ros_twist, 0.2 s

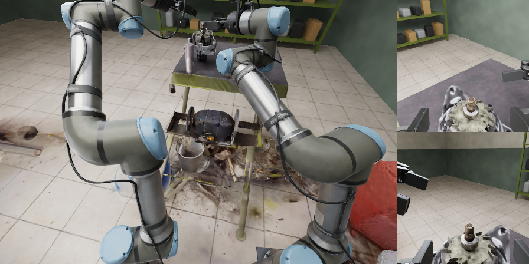R 753 49 1108, 70 68 -21, 70 -72 0, 88. L 751 150 1146, 66 -64 -39, -70 -72 0, 88. Camera -96 37 1331, 68 5 -73, 9 -100 2

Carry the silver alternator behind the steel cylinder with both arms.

finished: true
